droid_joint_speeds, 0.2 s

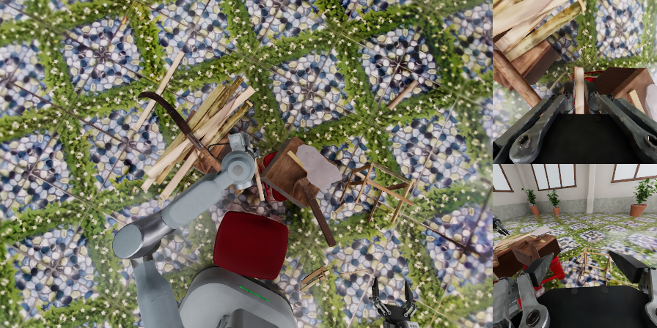R joints -100 61 70 135 41 -33 -24, 419 -316 542, 92 29 -28, 30 -95 0, 101. L joints -6 -41 33 -81 -152 22 -79, 622 304 419, 32 -2 -95, 61 -76 22, 17. Camera 509 282 1317, 6 2 -100, 44 -90 1

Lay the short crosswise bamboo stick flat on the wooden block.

[0.00, 0.00, 0.00, 0.00, 0.00, 0.00, 0.00, 0.00, -0.13, -0.31, 0.06, 0.16, 0.02, 0.02, -0.03, 0.98]
